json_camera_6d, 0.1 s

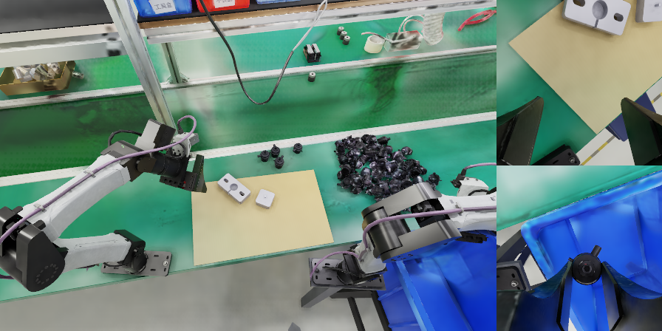R 528 179 716, 13 15 98, 98 10 -14, 32. L -166 58 802, 50 20 84, 83 16 -54, 86. Camera 840, -1 -55 -83
{"right": {"position": [0.528, 0.179, 0.716], "rotation": [0.120, -0.983, 0.137, 0.984, 0.100, -0.144], "gripper": 0.032}, "left": {"position": [-0.166, 0.058, 0.802], "rotation": [0.245, -0.966, 0.084, 0.828, 0.164, -0.535], "gripper": 0.086}}

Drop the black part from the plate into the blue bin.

{"right": {"position": [0.526, 0.203, 0.712], "rotation": [0.175, -0.964, 0.200, 0.982, 0.157, -0.100], "gripper": 0.012}, "left": {"position": [-0.166, 0.058, 0.802], "rotation": [0.245, -0.966, 0.084, 0.829, 0.164, -0.535], "gripper": 0.087}}
